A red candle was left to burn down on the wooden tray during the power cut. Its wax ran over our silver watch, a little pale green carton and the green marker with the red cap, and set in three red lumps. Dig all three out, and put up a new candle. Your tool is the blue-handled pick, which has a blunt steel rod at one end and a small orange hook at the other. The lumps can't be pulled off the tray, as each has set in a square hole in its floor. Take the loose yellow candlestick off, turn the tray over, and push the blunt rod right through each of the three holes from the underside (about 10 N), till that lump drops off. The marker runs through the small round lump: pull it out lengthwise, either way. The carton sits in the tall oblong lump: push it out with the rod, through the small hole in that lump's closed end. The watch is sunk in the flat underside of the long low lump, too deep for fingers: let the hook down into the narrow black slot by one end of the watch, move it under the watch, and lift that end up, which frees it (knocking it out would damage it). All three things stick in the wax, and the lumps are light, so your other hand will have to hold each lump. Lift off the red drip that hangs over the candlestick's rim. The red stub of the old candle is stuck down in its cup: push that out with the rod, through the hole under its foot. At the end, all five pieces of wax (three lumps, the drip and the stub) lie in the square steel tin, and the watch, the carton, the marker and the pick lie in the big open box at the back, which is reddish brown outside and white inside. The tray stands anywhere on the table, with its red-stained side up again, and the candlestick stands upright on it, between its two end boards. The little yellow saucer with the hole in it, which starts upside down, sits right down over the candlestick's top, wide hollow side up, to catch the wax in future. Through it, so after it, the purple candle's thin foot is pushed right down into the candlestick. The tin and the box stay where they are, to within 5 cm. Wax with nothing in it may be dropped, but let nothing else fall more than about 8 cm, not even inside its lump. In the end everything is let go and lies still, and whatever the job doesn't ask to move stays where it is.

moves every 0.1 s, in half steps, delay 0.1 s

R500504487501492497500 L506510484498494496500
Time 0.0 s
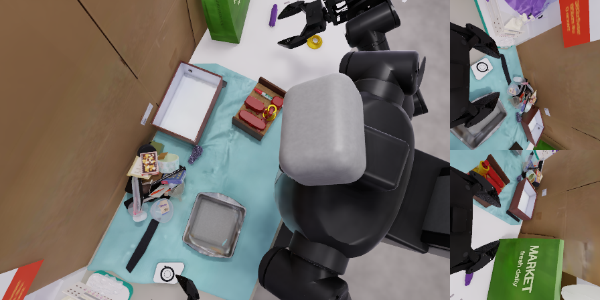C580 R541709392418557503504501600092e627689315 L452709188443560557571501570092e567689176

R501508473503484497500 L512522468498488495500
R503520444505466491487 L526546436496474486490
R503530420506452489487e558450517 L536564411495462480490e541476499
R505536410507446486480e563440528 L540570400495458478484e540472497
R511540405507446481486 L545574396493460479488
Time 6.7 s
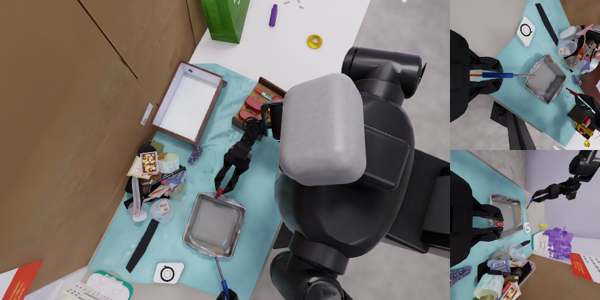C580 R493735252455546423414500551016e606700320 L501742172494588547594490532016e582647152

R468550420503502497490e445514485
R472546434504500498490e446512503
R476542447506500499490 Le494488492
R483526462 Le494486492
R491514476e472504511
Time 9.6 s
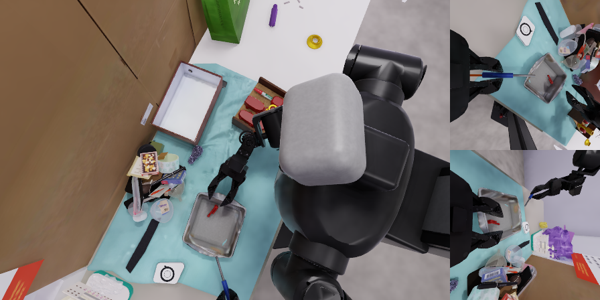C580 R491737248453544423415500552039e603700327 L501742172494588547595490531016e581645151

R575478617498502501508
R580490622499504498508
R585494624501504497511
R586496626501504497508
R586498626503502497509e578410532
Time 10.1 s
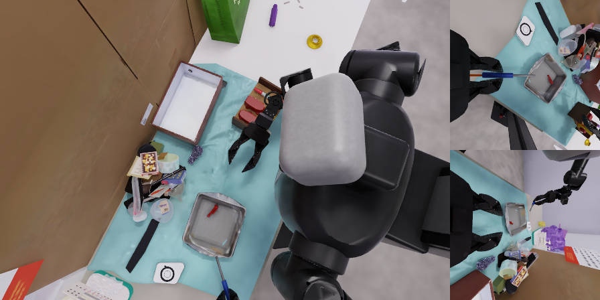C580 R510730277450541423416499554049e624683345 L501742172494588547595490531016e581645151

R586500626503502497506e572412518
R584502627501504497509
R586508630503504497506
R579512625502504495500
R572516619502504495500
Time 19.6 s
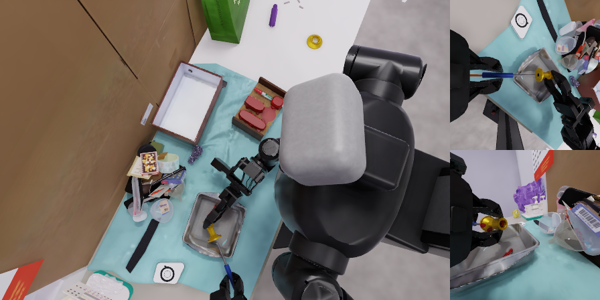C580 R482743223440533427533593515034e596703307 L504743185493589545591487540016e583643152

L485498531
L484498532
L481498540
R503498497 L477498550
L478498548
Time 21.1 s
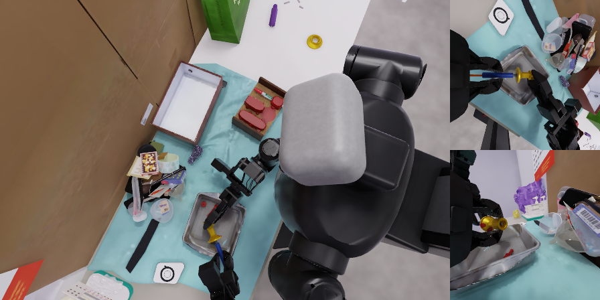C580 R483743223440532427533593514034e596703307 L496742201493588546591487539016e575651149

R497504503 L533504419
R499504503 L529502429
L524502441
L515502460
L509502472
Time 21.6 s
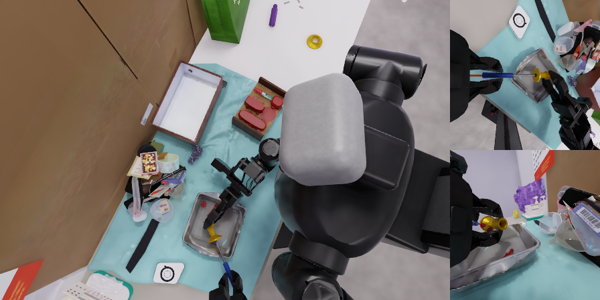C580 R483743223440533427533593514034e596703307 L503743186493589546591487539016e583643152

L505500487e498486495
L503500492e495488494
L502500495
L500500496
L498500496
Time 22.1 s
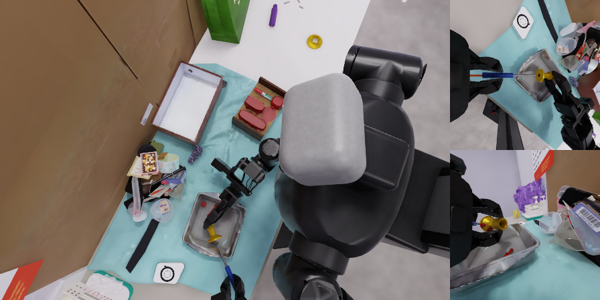C580 R482743223440533427533593514034e596702308 L504743183493589546591487540016e584641152

L498500496
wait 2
R505488520502494505490 L488490508502506510490
R508478538506488513490 L477480517504512518490
R520464579515478528490 L461462531507522534490
R537450604521468541490e497488648 L445448543511532548490
R541466604523470546490e502478644 L441446549508536556490e503504503
R550480581523470546490 L436448551506538561490e491512495
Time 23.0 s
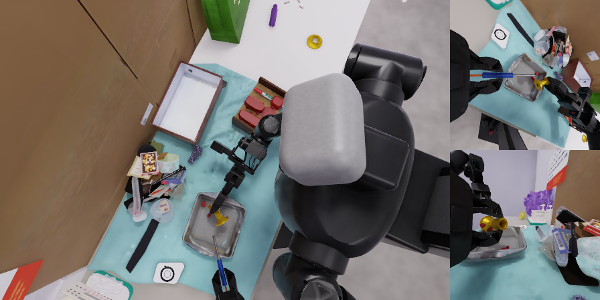C580 R488736240447529420508595529034e597701328 L494733192477581554597514520016e586642154

R564494568523468546490 L448458555500542557490
R565498571527466549490 L451470551495540557490
R568500572528466551490 L453474552494538555490
R569498570526466552490 L457478546491536552490
R573502568527466549490e538444560 L456480549488538556490
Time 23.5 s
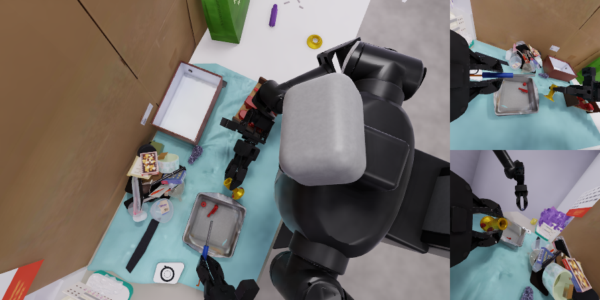C580 R504734260459526413455577544034e601690353 L481724205460566564577562485016e583649154

R575504567526466547490e540444550 L457482550485538559490
R578508555525470546490 L455482551484538562490
R583514541525472546490 L455480551484538562490e471556509
R607526508527474545490 L458480548484538560490e468550508
R625538485531476543490 L466478551482542561490
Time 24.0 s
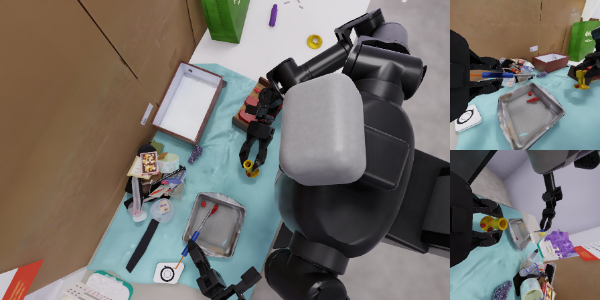C580 R522736274470533410415534541034e611676366 L472721217452552571524585453016e577663156

R631544464527478536490 L470476551484542560490
R619546461524482533490 L476476548484540560490
R575544472513490518490e533498481 L485478549482542561490
R536542488e521516473 L493480552479542560490e483498488
R504532498 L503482549478544558490e485484476
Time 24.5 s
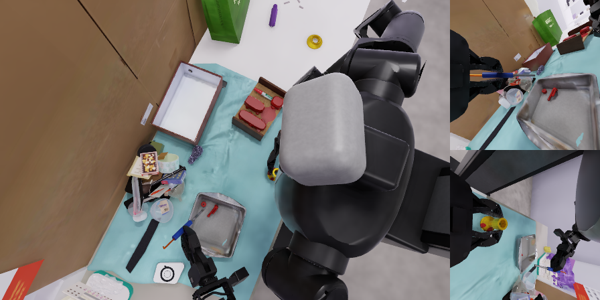C580 R546747268473543414405500530034e620669366 L466718227455541580457569441016e571672158

R502526499 L516486550477546556490
R502512499 L519490546477544556490
R502504499 L521490545477544555490
L519492537480538547490
L517492532485534540490
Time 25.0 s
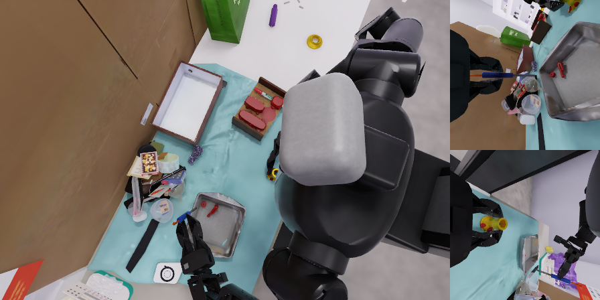C580 R546752269472543414405501531034e621672363 L468715237467539586412521457016e567668153

R501498497 L513496523489522525490e478486481
R501498497 L506500513493512514490e484488483
R501498497500500500521 L505498506497506508490
R501498497500500500521 L503500503
R501500497500500500518
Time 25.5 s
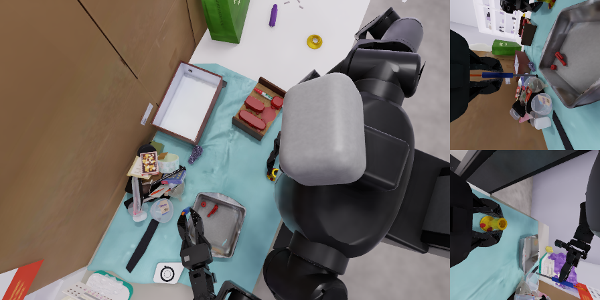C580 R546752269472543414405501531040e621672363 L469714241473541587405501470016e563666150

R502502499502500499508
hold
hold
hold
hold
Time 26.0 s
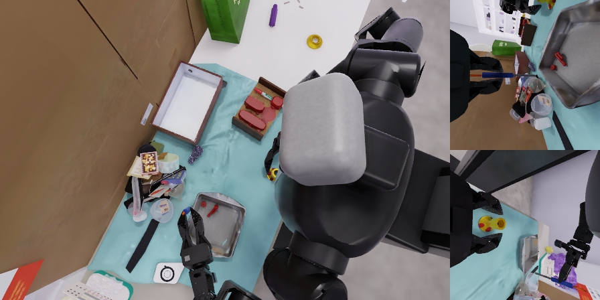C580 R547751268472544414405501531053e621671364 L470714241473540587405501470016e563666150

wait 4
R504494514
R507488525
R513476553502502505500
R520468572506504508500
R526476581521512521500
R524480577532520536500
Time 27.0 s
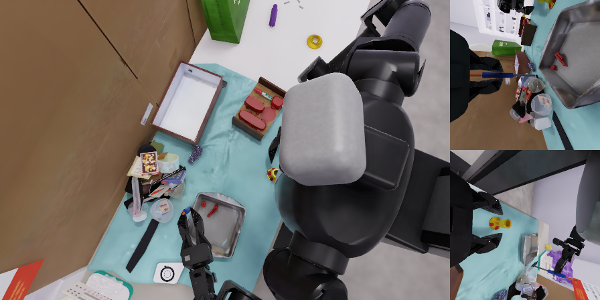C580 R549747278470544416405497532053e621662370 L470714241473540587405501470016e563666150

R536484569537520542500
R528490538523512527500
R530490537524514529500
R518492564541526541500
R532496565545528537500
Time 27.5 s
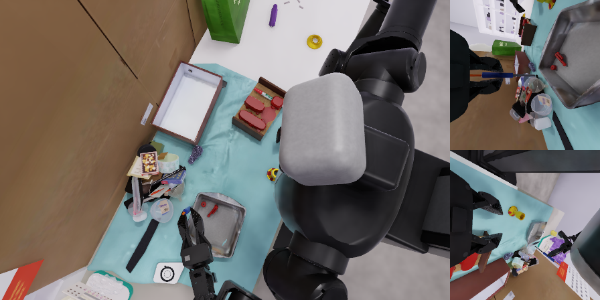C580 R552744298434550443425448541053e618642380 L470714241473540587405501470016e563666150

R521500561548534529500
R513512567551540521500
R500518564552546507500
R492530565552552498500e613562382
R486524551543548498500e603566369
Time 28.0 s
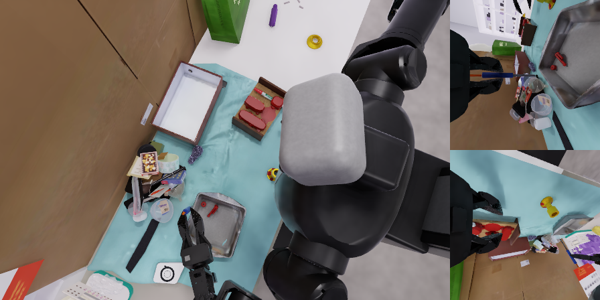C580 R554747319414550496451417527053e629647370 L470714241473540587405501470016e563666150

R492526550538542496500
R491520533525526497500
R492512517513516499500
R496506511506508499500
R498504501
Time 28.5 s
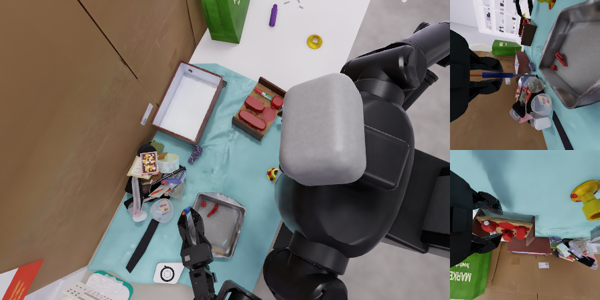C580 R552751328418549531455413518053e643660348 L470714241473540587405501470016e563666150

hold
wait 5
R491506504500500500495
R482510508500500500495
R465518514500500500494
R454524519
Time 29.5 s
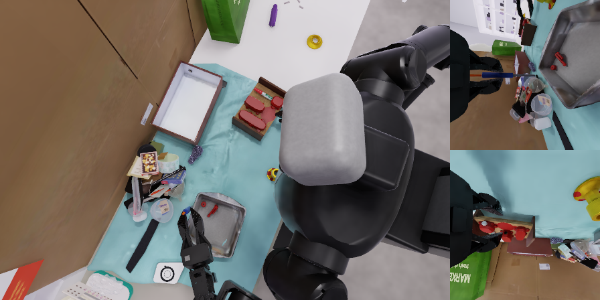C580 R550753329419549532454413518049e642662347 L470714241473540587405501470016e563666150

R450522521
R455522521
R474498514505500520486
R491472509509500535486
R502472505509502533481
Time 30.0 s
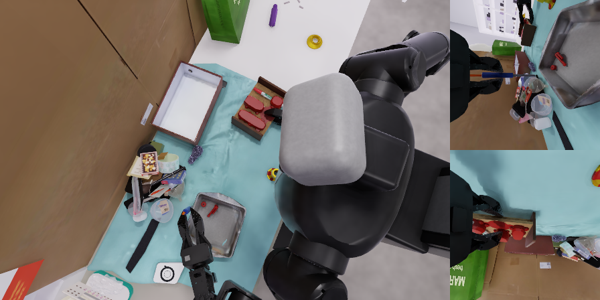C580 R540756332416544532460410517044e639668346 L470714241473540587405501470016e563666150

R499474507506502528487
R499480507504502518489
R499486507503502512494
R498492505501502506474
R499496503501500502476
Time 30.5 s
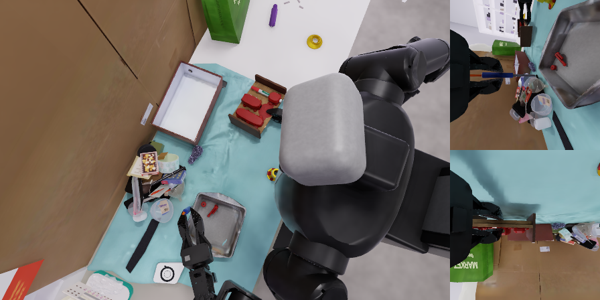C580 R540751333409523535480403513023e640670341 L470714241473540587405501470016e563666150

R497496503501500502480
R497496503501500502479
R497496503501500502479
R497496503
R497496503
R499496503
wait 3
R490478493494492501490
R484458483486484502490
R465418466460472505490
R452392454437464502490
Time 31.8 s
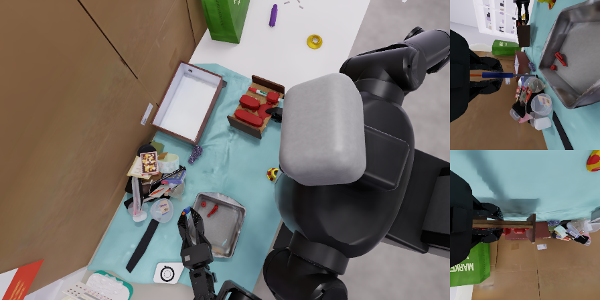C580 R539746331407526525479405521021e638664350 L470714241473540587405501470016e563666150

R453402460433472502490
R463430466436484499490
R471452471429488493490
R466450469422490492490
R466460474418490485490
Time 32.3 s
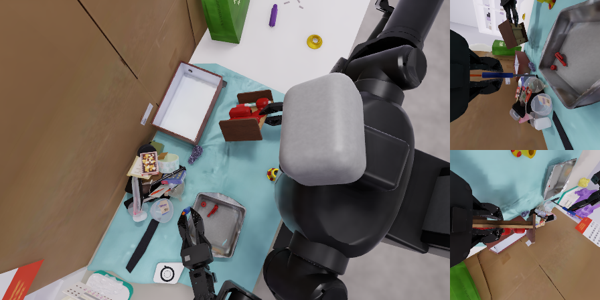C580 R530728321406533488469437572021e621643378 L470714241473540587405501470016e563666150

R467472471416490479490
R464480475420490475490
R464486475423490471490
R463490471424490469490 L500498500
R462492469423488467490e536542473 L501498502
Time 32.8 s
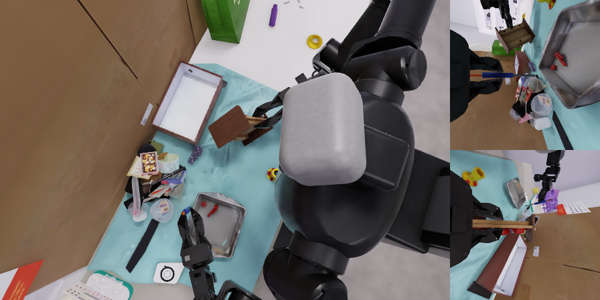C580 R523725313419535454456513589021e615642381 L470714241473540587405501470016e563666149

R461496467427486465490 L517482519498510501490
R464506470431486464490 L534464535498518501490
R467514471432486463490 L553440564496528502490
R468520473434486462490 L569430583494536501490
R463538473428484454490 L566440602495534504490e405484464
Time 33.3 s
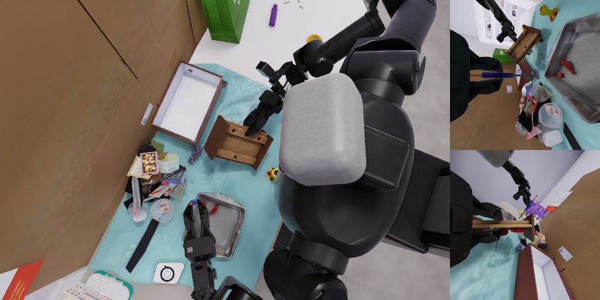C580 R516730304438523425466578552022e618659373 L478707250486543589401502483016e557664147

R453550475420484444490 L552460610498528505490e377494472
R458556484438490456490 L550488620498522501490
R462552493459494473490e407582455 L541502629498518501490
R479546497476498487490e439552462 L543514632500518500490
R485540496489502496490 L539522629501518502490e360556573
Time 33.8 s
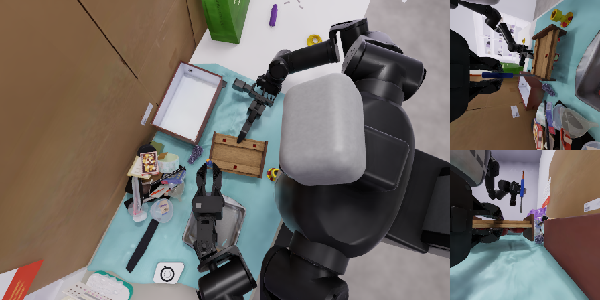C580 R511744300452504412499600505021e600684363 L488701276500545589400501499016e529666144

R494524496494500501490 L534534603501518502490e410560576
R496514495 L528540580500516500490
R498506495 L521538561501512497490
R500502496 L519532551502510499490
R503500497 L510524533500506500490
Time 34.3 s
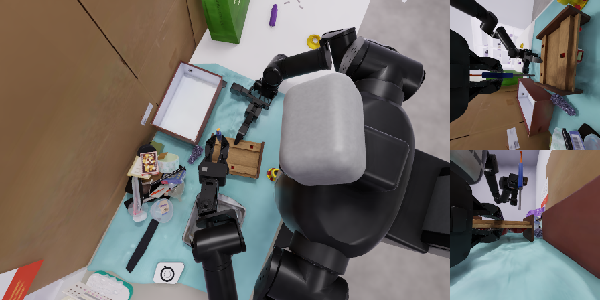C580 R509751299452500412500600500021e593688359 L495711301511544589401500513016e510681162

R503502497 L509514520500506500490
R503502497 L502506510
R503500497 L500500504
R503500497
R503500497
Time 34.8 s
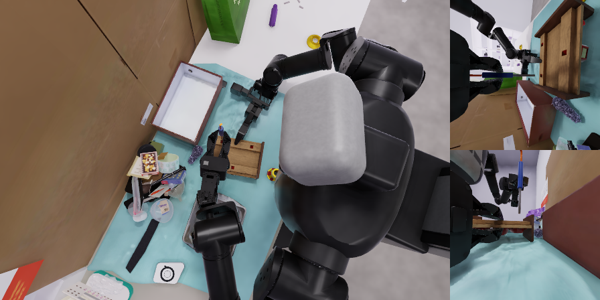C580 R509751299452500412500600500021e593688359 L497714305514544588401500516016e508684166

R503500497
R503500497
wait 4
L502508495
L503516492498500501490
L505530487
L506534489496500502490
L505536491
L503532497
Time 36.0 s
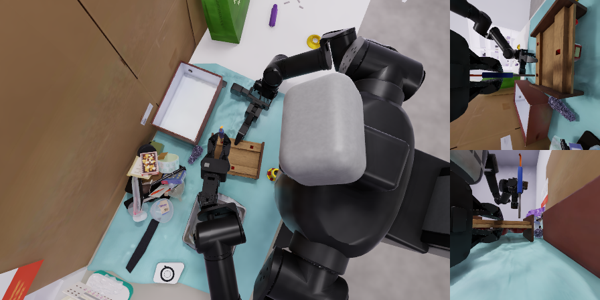C580 R509751299452500412500600500021e593688359 L497718303513545588401499516016e509683164

L503534497
L504534498
L504522498
L502516495
L501484493
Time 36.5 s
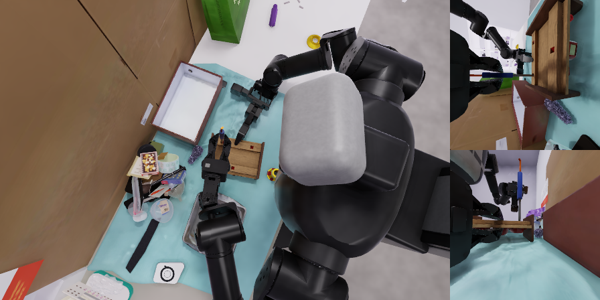C580 R509751299452500412500600500021e593688359 L497722304514545588401498516016e510684165

L501454493
L532450492500510500490
L559464489501518502490
L587490483500526500490
L604498481500530500490
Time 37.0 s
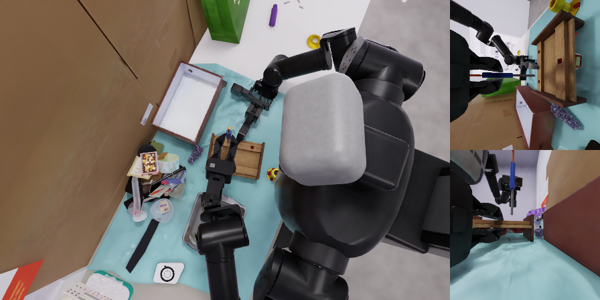C580 R509751299452500412500600500021e593689359 L503715302519546587402499522016e508682163

L595504481500528500490e487482491
L581500485500524500490e486486493
L551504488498516501490
L536500492500510500490
L515500495
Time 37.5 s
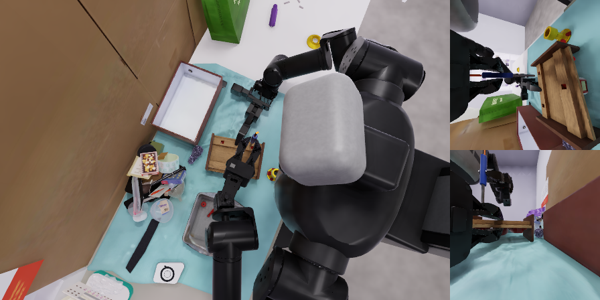C580 R509751299452500412500600500021e593689359 L524715298538546580410499543016e506679162

L507498497
hold
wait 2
L504508498
L504518498
L503528497
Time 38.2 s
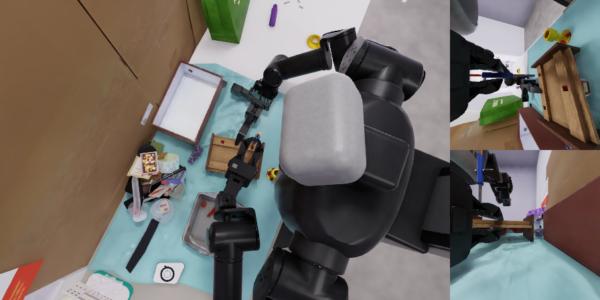C580 R509751299452500412500600500021e593689359 L526715298539546580410498544016e506679161

L503528497
L503530497
L504530498
L502532499
L502534499e495498502
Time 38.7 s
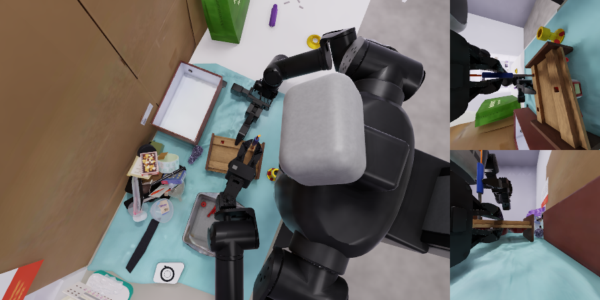C580 R509751299452500412500600500021e593689359 L526722298539546580410498544016e508679161

L501532497e490496502
L500530496
L502500499
L502480499
L500450500
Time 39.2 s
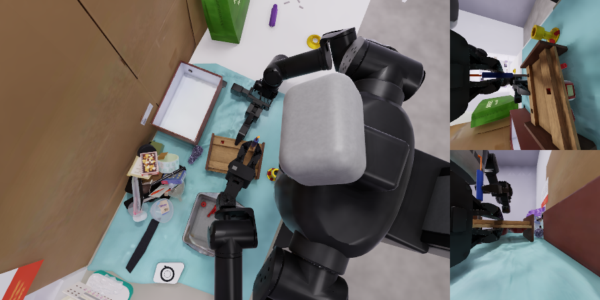C580 R509751299452500412500600500021e593689359 L526726297539546580410499544016e507679161

L498434501
L466446507503490501490
L431470514501480502490
L404494515499472503490e489494501
L396498519501470502490e491498504
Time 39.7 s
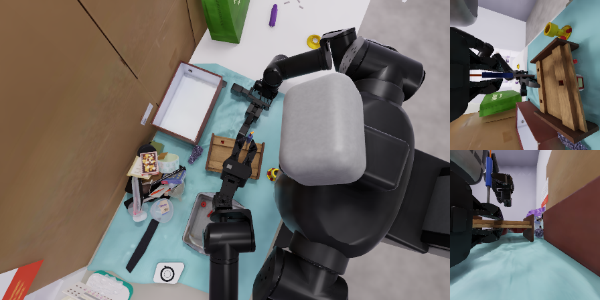C580 R509751299452500412500600500021e593689359 L518715299532546583406500535016e504677161

L402506516499474503490
L416504514500478500490
L444500512500484500490
L461502507500490500490
L484500503
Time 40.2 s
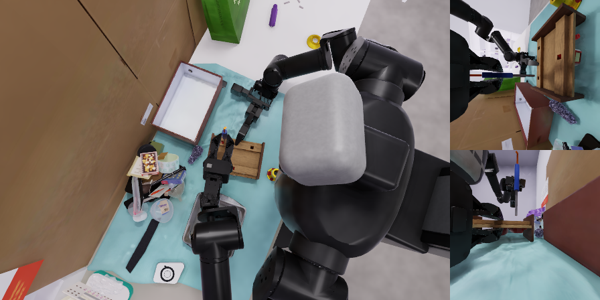C580 R509751299452500412500600500021e593689359 L499715302515546587402500517016e503678162

L490500502
hold
hold
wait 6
L500508500498498501490
L498514501
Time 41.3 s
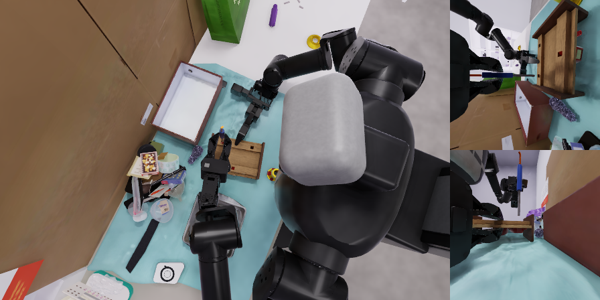C580 R509751299452500412500600500021e593689359 L497716303514546588401500516016e503678163

L503522501
L504526500
L506532499
L506532499
L505536498
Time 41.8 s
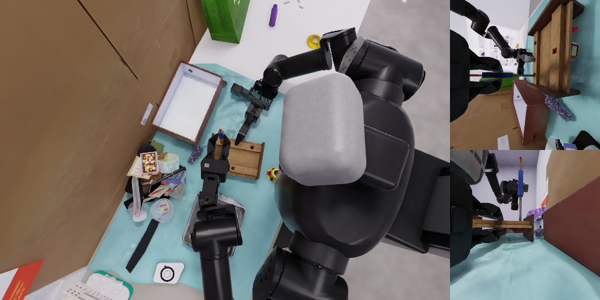C580 R509751299452500412500600500021e593689359 L496720303513546588401499515016e504679163

L506546493
L504550489492500497490
L502552486490498498490
L502534481488498499490
L502518481488498497490
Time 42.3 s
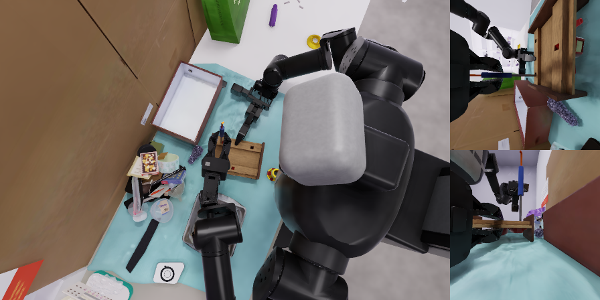C580 R509751299452500412500600500021e593689359 L497721305513542590401497516016e505681164

L502490479490500498490
L504462485493500499490
L511458466498506501490
L521464444503512503490
L530496416498514501490
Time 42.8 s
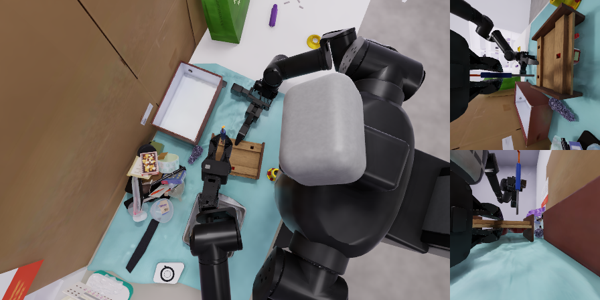C580 R509751299452500412500600500021e593689359 L499715300516546587402499518016e503675160

L538506406497516499490
L535510414496514500490
L530510427496510500490
L523506450497508499490
L516508467
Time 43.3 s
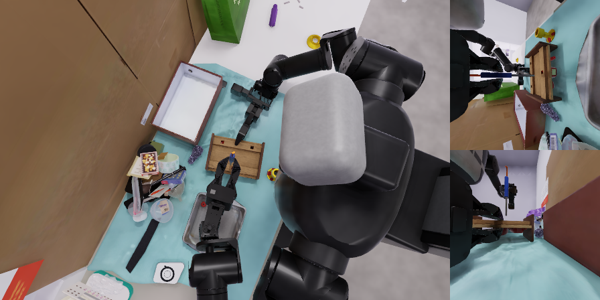C580 R509751299452500412500600500021e593689359 L506714281525546585404499529016e503653146

L508506483
L504504494
hold
hold
L503510497504500500490
L505518496508500499490
